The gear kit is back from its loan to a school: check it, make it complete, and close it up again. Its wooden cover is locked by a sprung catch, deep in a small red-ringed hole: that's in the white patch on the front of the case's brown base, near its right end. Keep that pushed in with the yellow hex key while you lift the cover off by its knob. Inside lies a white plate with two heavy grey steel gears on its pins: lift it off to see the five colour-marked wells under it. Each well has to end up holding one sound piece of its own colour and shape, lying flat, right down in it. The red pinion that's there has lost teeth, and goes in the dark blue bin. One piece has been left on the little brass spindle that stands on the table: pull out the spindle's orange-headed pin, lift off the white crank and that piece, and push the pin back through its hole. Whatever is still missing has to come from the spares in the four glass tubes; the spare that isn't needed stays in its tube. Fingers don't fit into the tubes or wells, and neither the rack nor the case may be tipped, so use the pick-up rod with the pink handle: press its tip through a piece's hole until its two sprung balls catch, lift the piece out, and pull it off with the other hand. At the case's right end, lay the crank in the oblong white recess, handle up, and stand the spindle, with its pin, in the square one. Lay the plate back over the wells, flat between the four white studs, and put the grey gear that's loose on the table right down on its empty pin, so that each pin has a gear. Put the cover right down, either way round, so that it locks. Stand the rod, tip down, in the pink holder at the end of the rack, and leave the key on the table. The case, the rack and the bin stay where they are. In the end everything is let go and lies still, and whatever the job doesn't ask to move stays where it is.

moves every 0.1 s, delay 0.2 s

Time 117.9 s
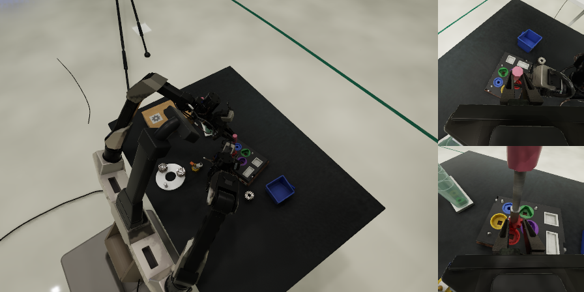C557 R519739397542541581589500454027 L518708395579555473468499405018

R500500500500500500505
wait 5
R500502499 L500497499
R501505499 L499495499499499500490
R501505499 L500491499
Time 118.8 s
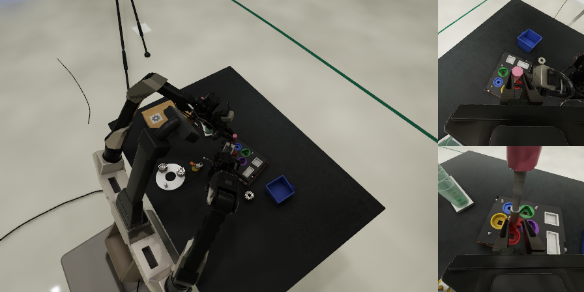C557 R518739397542541581589500454027 L518708395579555473468499405018

R499506499 L500490499
R500506498 L500488499
R500508498 L500488499
R500510497497500500500 L500490499
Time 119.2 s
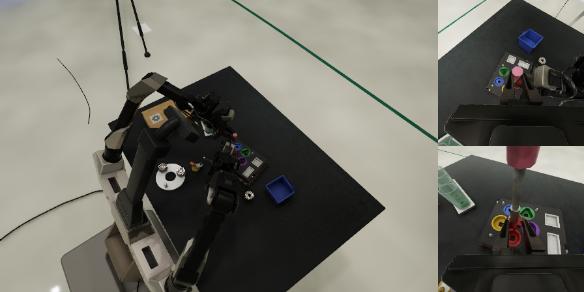C557 R518738398542538582589502454027 L518707396578556474469499405018

R500512497496500500500 L500489498
R500509498 L500490498
R500506498 L500490498
R501503498 L500493498
